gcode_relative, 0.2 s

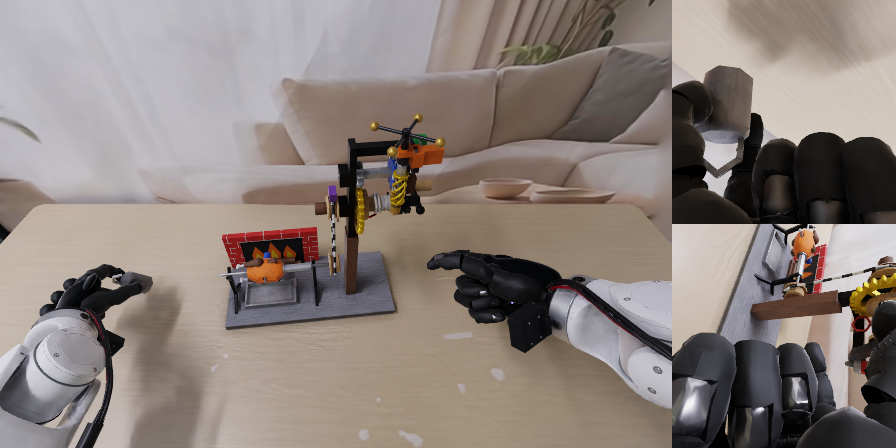R 463 -153 212, 36 92 13, -55 10 83, 44, tips -23 -122 204, -2 -181 209, -4 -123 119, -5 -129 104, 21 -117 97. L 538 383 74, 74 -51 -43, 46 86 -22, 31, tips -17 135 204, 3 170 194, -4 127 108, 4 136 94, 15 128 80. Camera 161 -10 622, 70 1 -72, 0 -100 -1

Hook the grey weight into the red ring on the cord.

T1 G91 G1 X-31.1 Y38.9 Z-16.9 A-0.9 B0.7 C-1.2 S46.7
T2 G91 G1 X2.3 Y-47.0 Z17.5 A-11.6 B1.8 C-3.7 S0.0
